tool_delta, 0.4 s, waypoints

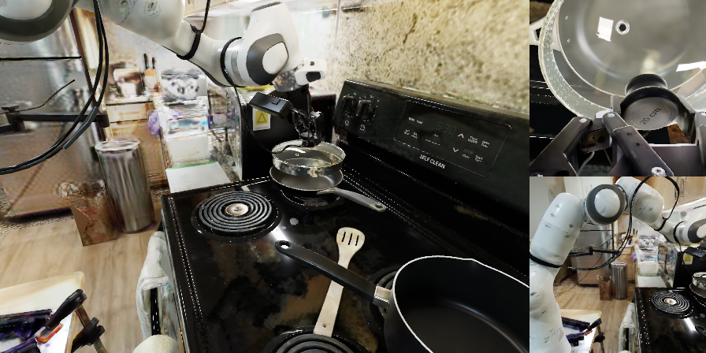R 127 263 772, 36 91 22, -54 0 84, 52. Camera 477, 0 44 90, 100 0 0

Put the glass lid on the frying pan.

R509504525502507499459
